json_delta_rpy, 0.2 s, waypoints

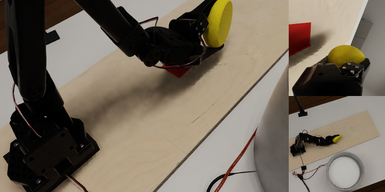R 301 -71 51, 89 -22 -40, 44 23 87, 67. Camera -3 -249 311, 39 52 -76, 71 -70 -11

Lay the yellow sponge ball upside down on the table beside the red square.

{"arm": {"position": {"x": 0.3, "y": -0.3, "z": -0.9}, "rotation": {"roll": -19.4, "pitch": 6.2, "yaw": 7.4}, "grip": 0.31}}
